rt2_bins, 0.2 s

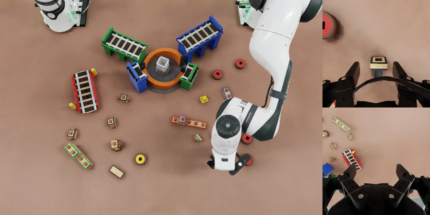R 546 -591 517, 1 -2 -100, -14 -99 2, 88. L 742 255 54, 17 14 -98, 64 -77 0, 56. Camera 859 22 1059, -33 -1 -94, 0 100 -1

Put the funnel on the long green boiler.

0 128 128 128 128 128 128 0 129 129 120 128 128 128 93
